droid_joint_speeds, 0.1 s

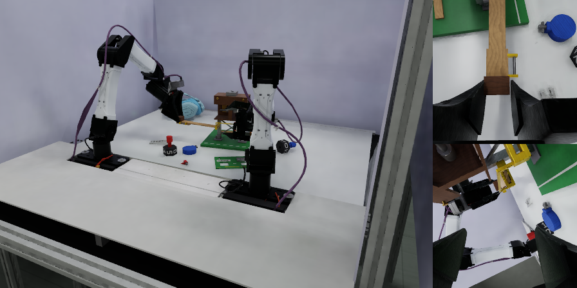R joints 19 81 21 36 -34 92, 276 -78 123, 54 77 -34, -41 -11 -91, 90. L joints -1 108 75 -57 61 88, 335 173 90, -2 -87 -49, -100 -1 5, 30. Camera -878 -591 513, 84 41 -36, 44 -90 0

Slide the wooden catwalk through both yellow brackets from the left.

[0.00, 0.00, 0.00, 0.00, 0.00, 0.00, 0.06, -0.03, -0.04, -0.07, 0.14, 0.00, -0.12, 0.85]
